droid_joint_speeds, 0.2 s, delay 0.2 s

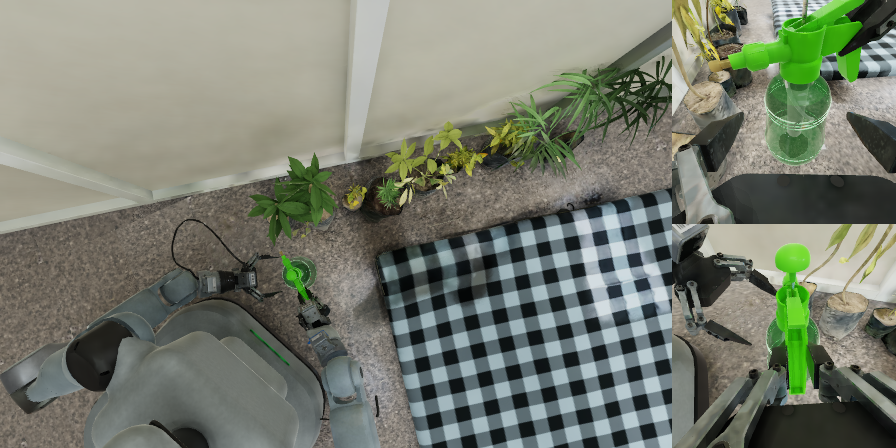R joints -72 43 -15 122 11 -26 -20, 240 38 256, 25 74 -62, 95 -32 0, 18. L joints 117 -69 -32 -113 0 -9 29, 227 119 217, 65 -60 -46, -67 -74 0, 101. Camera 380 15 1441, 6 6 -100, 65 -76 -1

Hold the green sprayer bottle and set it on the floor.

[0.00, 0.00, 0.00, 0.00, 0.00, 0.00, 0.00, 1.00, -0.18, -0.06, 0.13, 0.09, 0.11, 0.08, -0.03, 0.00]
